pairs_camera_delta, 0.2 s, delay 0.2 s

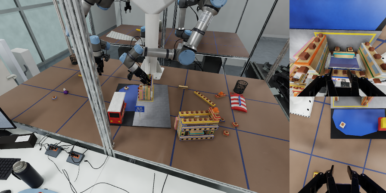R -398 -216 1366, 0 78 63, -9 62 -78, 53. L 39 -118 1293, 68 62 39, 9 -60 79, 56. Camera 842, 0 -78 -62

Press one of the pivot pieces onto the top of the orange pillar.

R: position x=-116 y=+21 z=-50 rotation rx=+0.2 ry=+16.4 rz=+13.1 grip=+1 | L: position x=-24 y=-27 z=-18 rotation rx=+0.0 ry=+0.0 rz=+0.1 grip=+4
